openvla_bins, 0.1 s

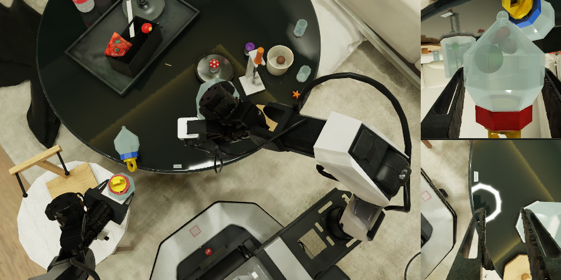R -24 -5 813, -57 15 81, -2 -98 17, 30. L -231 122 875, 31 -53 79, -88 -47 2, 66. Camera 992, 0 -29 -96

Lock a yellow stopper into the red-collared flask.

128 128 128 128 128 128 75 122 129 127 128 128 125 131
